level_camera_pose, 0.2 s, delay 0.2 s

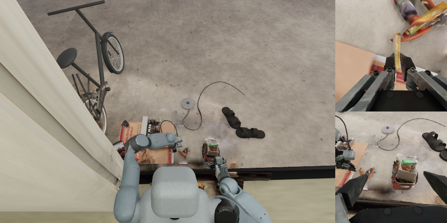R 294 1265 484, -9 57 82, 99 -1 11, 101. L 37 1517 637, 18 98 9, 29 4 -96, 11. Camera 1548, -2 82 57, 100 2 0
R573816371491557582599499511101 L509879409518598509529504404011

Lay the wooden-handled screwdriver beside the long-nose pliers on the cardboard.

R574816371 L509879409517598509529504404000
